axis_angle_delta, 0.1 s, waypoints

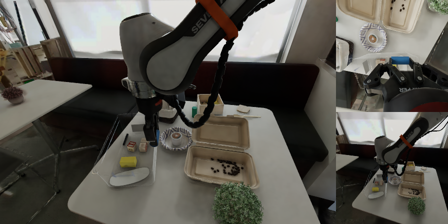R 631 144 165, 1 -2 -100, -60 80 -2, 60. Camera 335 399 518, 56 -62 -56, -77 -63 -7

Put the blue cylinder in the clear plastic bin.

position: 5.3 2.3 -3.0; rotation: 0.33 0.14 -0.93 3.0; gripper: 2.0
